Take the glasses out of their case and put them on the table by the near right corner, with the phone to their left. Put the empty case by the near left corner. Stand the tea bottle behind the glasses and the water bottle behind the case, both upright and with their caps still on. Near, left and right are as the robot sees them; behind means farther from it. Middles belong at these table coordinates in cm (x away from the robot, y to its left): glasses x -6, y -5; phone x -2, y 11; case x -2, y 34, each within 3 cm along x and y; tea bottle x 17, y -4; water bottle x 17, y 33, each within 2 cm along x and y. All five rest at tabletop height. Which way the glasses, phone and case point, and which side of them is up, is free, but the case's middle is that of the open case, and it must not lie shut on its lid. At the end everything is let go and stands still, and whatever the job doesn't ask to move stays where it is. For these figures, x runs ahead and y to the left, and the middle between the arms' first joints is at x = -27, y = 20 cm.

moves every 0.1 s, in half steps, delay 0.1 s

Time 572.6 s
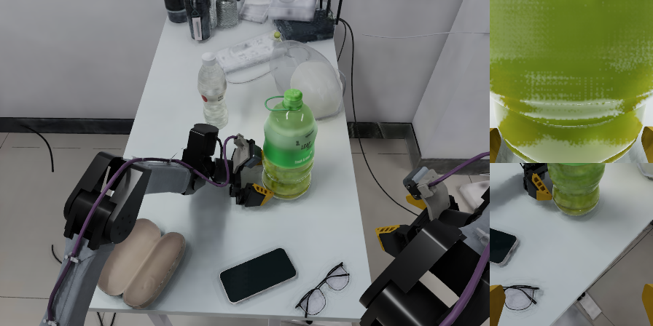C551 R564656345442556559572501570093 L514691390596529502503496400094

L624464427507522491500
L624464425507522491500
L620464428507520491500
L603466435507518491500
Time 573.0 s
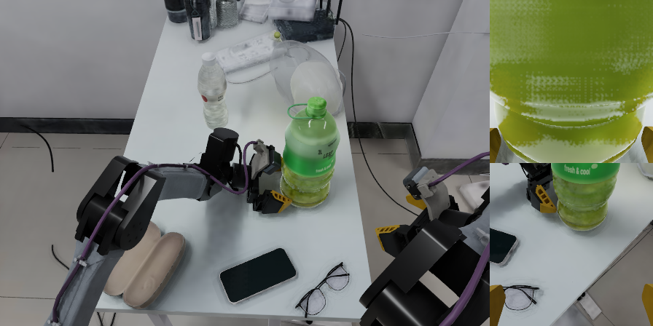C551 R564656345442556559572501570093 L525691385596529497498496400094

L580466447507516491500
L561466461507514491500
L538468479505510492500
L527466488505508492500
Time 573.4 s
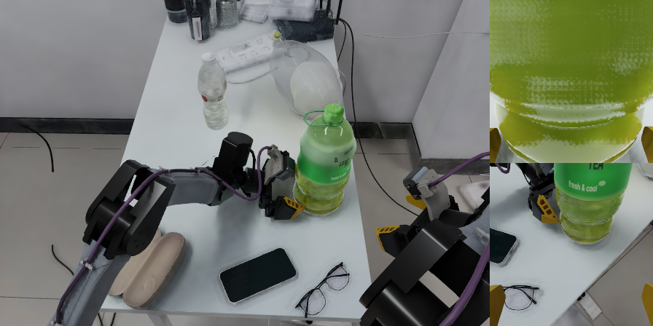C551 R564656345442556559572501570093 L529691381596529495496496400094

L521466492505508492500
L518466497505508492500
L514466501505506492500
L508466503505506492500
L506466505505506492500
L505466508505506494500
L505468510505504494500
L507468509505504494500
